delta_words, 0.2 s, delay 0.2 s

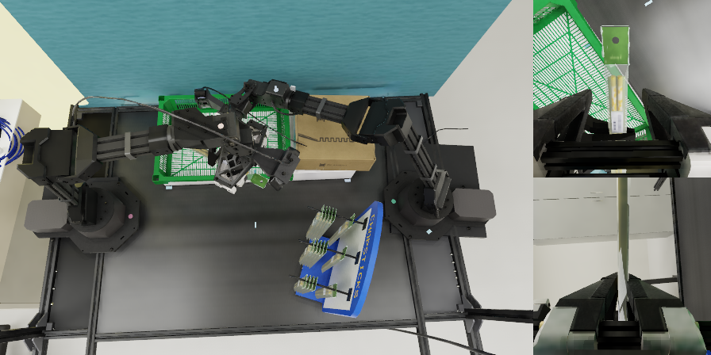R -131 800 319, -48 13 -87, 7 99 11, 3. L -48 764 285, 4 100 0, -48 2 -88, 47. Camera 1032, 0 95 33, 100 0 0

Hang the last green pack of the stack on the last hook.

R tipaway 0 close 3 L left 4 down 17 away 3 cw 1 tipleft 2 open 1
